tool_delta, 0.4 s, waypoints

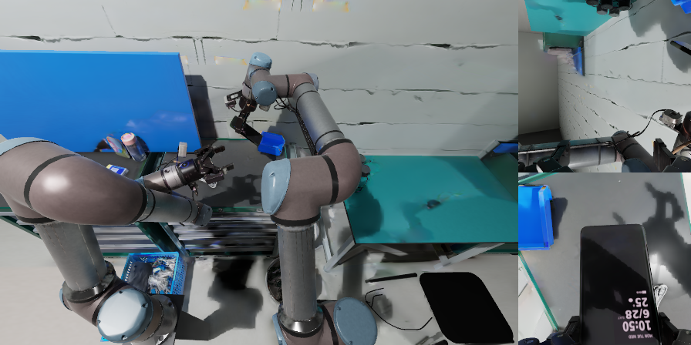R -69 636 770, -28 96 1, -27 -7 -96, 78. L -90 549 510, 90 -11 42, -42 0 91, 87. Camera 904, 2 78 62, 100 -2 0

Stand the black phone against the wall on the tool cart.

R488487504506501506459 L500500500500500500501
